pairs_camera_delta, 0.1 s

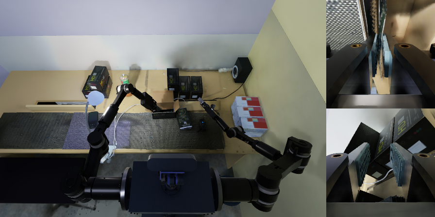R 293 -63 1369, -42 -66 63, 60 32 73, 27. L -39 8 1384, 50 40 77, -4 -88 48, 6. Camera 1300, -2 -53 -85

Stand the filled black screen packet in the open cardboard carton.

R: position x=+0 y=+0 z=+0 grip=+1 | L: position x=+0 y=+1 z=+2 rotation rx=+0.0 ry=-0.1 rz=+0.0 grip=-2
